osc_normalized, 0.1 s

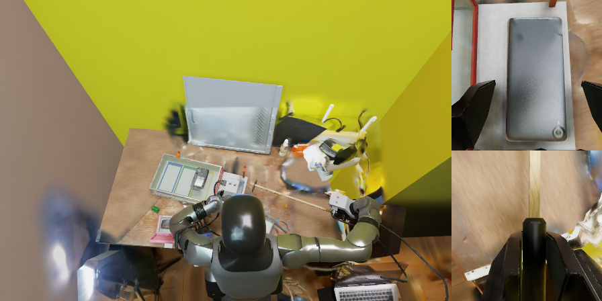R 160 -373 111, 15 31 -94, 90 -44 0, 18. L 275 25 50, 56 -19 -81, -31 -95 0, 81. Camera -143 41 1156, 50 1 -87, -3 -100 -2

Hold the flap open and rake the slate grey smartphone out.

[0.000, 0.000, 0.000, 0.000, 0.000, 0.000, 1.00, 0.001, -0.006, -0.012, -0.004, 0.002, -0.003, -1.00]
